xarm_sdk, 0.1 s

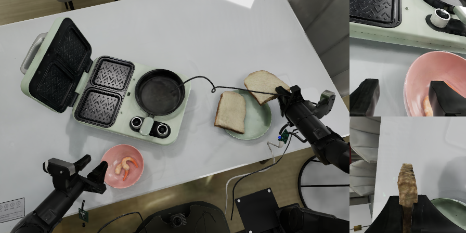R 355 -368 107, 90 1 -43, -42 -21 -88, 5. L 296 223 80, 63 -55 -55, -53 -82 21, 45. Camera 149 24 762, 31 -8 -95, -26 -97 0
right.set_servo_cartesian([355.1, -367.8, 107.0, -115.9, -10.9, -84.3])
right.set_gripper_position(56)
left.set_servo_cartesian([296.5, 222.7, 80.5, 158.7, -54.0, -15.5])
left.set_gripper_position(461)

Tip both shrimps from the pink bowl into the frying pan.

right.set_servo_cartesian([352.2, -368.7, 105.3, -116.6, -10.8, -84.9])
right.set_gripper_position(19)
left.set_servo_cartesian([296.4, 222.8, 80.6, 158.7, -54.0, -15.5])
left.set_gripper_position(452)
